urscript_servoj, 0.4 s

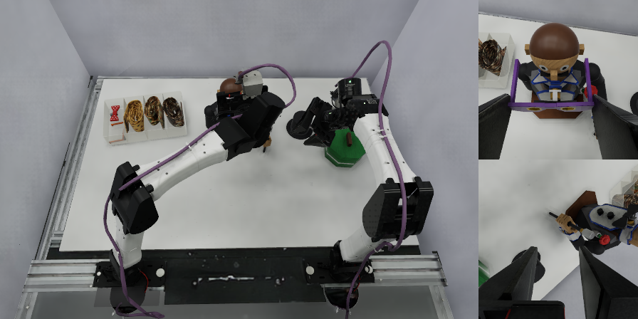R joints 2 91 84 -54 -25 34, 355 -200 200, 42 44 -80, 29 76 57, 53. L joints -54 111 107 -28 -63 -29, 402 -7 285, 95 20 -24, 21 -98 0, 81. Camera -170 17 962, 50 -3 -87, -2 -100 3
servoj([0.0410, 1.5930, 1.4731, -0.9406, -0.4399, 0.5974]) # right
rq_move(108) # right
servoj([-0.9494, 1.9337, 1.8717, -0.4881, -1.0927, -0.5074]) # left
rq_move(29) # left

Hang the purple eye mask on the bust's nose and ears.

rq_move(109) # right
servoj([-0.8956, 1.9781, 1.9126, -0.4379, -1.0390, -0.4509]) # left
rq_move(141) # left
